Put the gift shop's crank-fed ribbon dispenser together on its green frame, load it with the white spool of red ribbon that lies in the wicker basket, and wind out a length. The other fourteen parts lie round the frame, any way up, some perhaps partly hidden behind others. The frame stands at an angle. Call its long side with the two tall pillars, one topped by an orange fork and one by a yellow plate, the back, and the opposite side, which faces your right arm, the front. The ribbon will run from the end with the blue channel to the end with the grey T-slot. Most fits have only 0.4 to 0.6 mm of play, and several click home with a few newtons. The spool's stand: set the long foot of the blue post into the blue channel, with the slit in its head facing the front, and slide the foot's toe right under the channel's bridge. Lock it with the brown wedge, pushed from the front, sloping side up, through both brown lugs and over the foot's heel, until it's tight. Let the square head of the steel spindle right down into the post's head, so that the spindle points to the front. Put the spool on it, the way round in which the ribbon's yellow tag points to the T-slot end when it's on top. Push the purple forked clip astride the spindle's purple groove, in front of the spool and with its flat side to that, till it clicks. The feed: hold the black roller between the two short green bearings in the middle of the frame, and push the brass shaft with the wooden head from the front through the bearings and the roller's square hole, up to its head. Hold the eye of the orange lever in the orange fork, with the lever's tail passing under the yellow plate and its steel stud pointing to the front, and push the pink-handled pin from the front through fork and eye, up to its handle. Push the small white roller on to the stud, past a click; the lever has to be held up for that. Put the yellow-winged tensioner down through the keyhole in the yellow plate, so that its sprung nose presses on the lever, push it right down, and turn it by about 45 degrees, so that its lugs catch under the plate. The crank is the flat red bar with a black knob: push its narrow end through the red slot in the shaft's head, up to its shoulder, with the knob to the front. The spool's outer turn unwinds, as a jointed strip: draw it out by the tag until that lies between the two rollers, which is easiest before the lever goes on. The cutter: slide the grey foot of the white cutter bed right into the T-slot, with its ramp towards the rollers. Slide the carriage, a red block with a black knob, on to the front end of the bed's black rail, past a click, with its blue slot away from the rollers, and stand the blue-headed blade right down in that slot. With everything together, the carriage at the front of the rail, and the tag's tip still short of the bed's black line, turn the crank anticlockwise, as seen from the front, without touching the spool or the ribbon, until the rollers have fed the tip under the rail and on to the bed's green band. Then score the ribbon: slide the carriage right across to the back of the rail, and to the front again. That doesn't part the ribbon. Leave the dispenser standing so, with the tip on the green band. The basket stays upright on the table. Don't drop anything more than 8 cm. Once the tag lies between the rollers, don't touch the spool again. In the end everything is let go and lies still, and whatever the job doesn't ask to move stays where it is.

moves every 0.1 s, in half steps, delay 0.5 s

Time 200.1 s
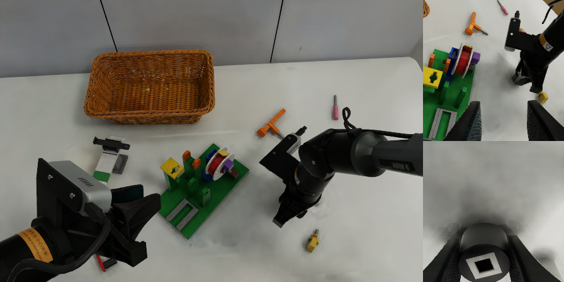C559 R545670312500600500566500575031 L480608293563547562577461450030

R478460472483510513490 L566558501501520508512
R470470470481510517490 L562558499501518508506
R465474465478510518490 L559562495501518508500
R463474465478510520490 L557564493503518510500
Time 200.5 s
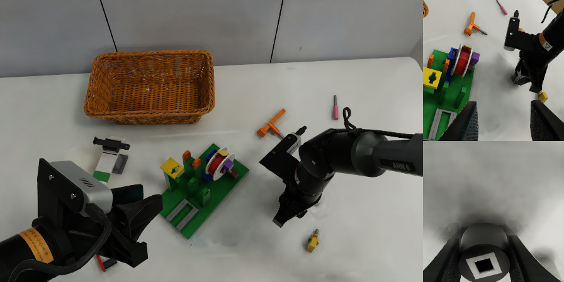C559 R545669312500600500566500575031 L481608293564547561577462449037

R463476467478510522490 L553566490503518510500
R461476467478510522490 L549570486505518510500
R459478467478510524490 L548572482505520510500
R461480467480510522490 L544568479507520511500
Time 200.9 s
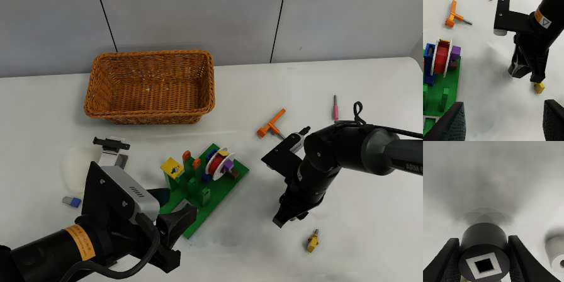C559 R543665308495600492570509571031 L491616293568549554572466440051

R461482465478510522490 L540572475507520511500
R461484459476510522490 L536576471507520511500
R465486455474508520490 L532572471507518511500
R464488453472508520490 L527574468507516513500
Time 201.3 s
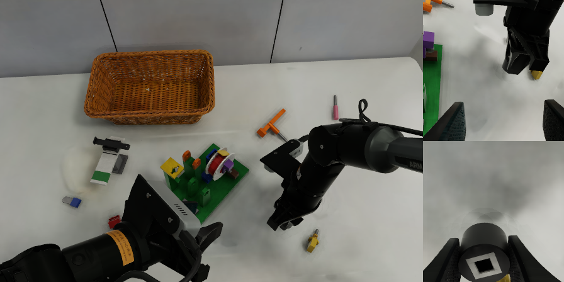C559 R539663302484597481572525565031 L500627291570554547568471432051

R464490453472508522490 L521574466509516513500
R465490455472508520490 L517574467509516511500
R477490466481506515490 L508552481507510507500
R473488464479508516490 L501526492504504502500
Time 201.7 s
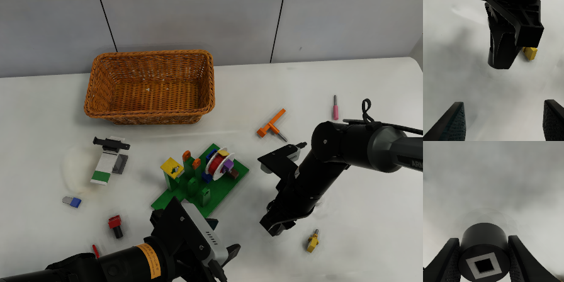C559 R533661298472592474572539557031 L508638287572557540560478423051

R469488461476508520490 L496510498
R467486461474508522490 L494508500
R469486463476506520490 L492510499
R474486470481506517490 L492510499
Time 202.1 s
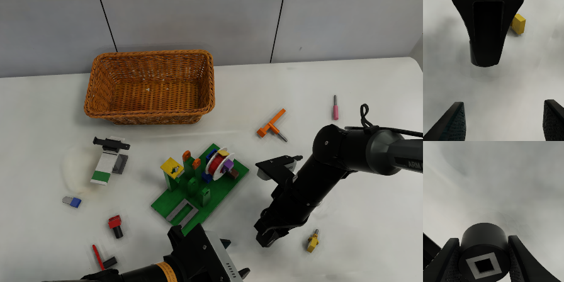C559 R528660292461585465570552549031 L512649282572560535553486416051

R478486472483504513490 L494508500
R480488474485504513490 L496504500
R480488476485502513490
R482488474485502513490
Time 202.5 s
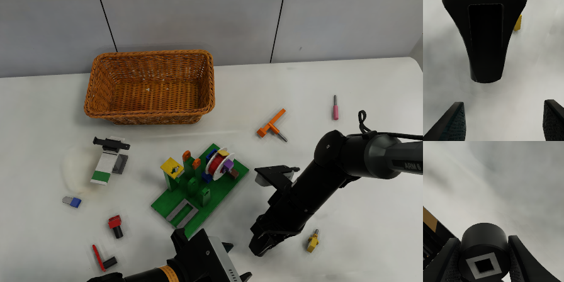C559 R524660288452578460568562540031 L513650281572559535552487416051

R482488476487502511490
R486488479489500509490
R489488485491498507490
R491490487494498506490
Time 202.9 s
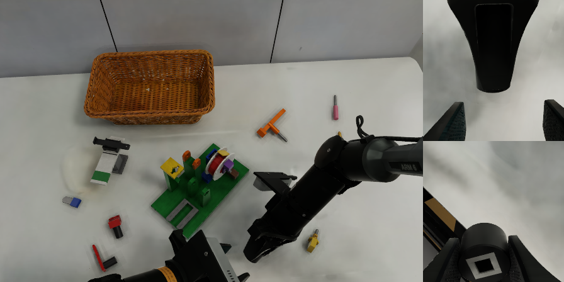C559 R521659285447573457566568533031 L512651281572560535552487416051

R493490487494498506490
R493490487494498506490
R493490487494498506490
R495492490494498504490
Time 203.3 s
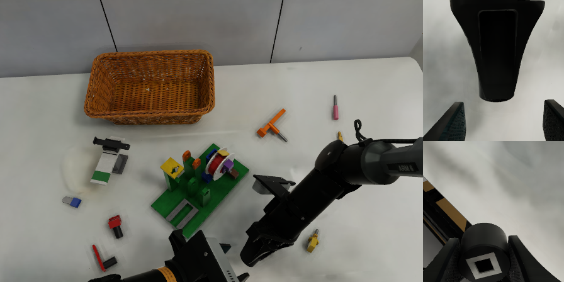C559 R520659284443569456564571529031 L512651281572560536553487416051

R496496494
R498498496
hold
hold
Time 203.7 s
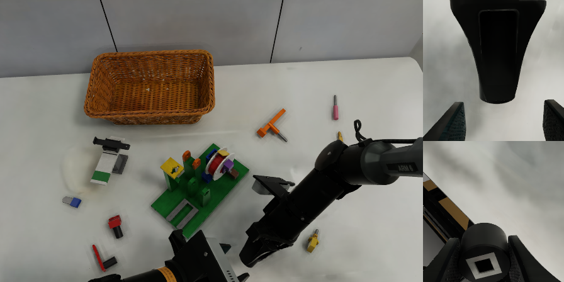C559 R519658283442568455563572529031 L512651281572560535553487416051

hold
L512510505
L521518508
L521516508498498500500
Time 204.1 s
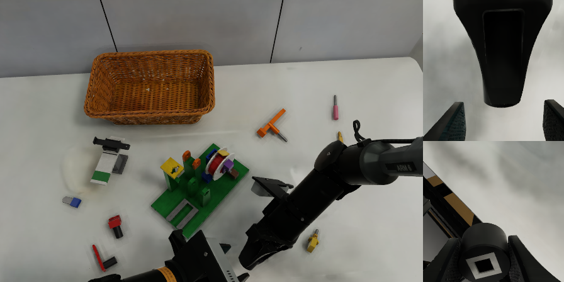C559 R519658282442566453562574527031 L512651281572560535553487416051

L525508510
L525504512
L525504514
L519500512
L517500511
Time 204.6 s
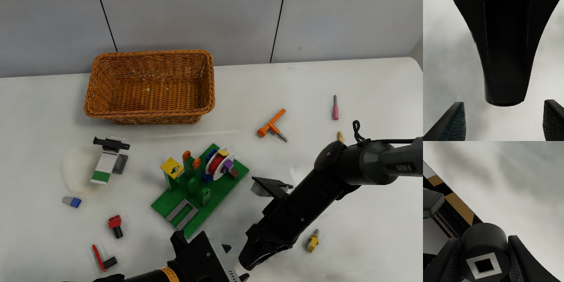C559 R519658282442566453562574527031 L513654281571561535553488416051

L517502511
L519504512
L521502512
L517498509
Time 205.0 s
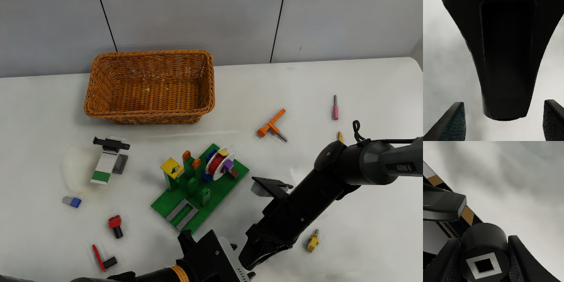C559 R519658282442566453562574527031 L515656282570562535553487416051

L513496507
L510494505
L508494505
L508494505
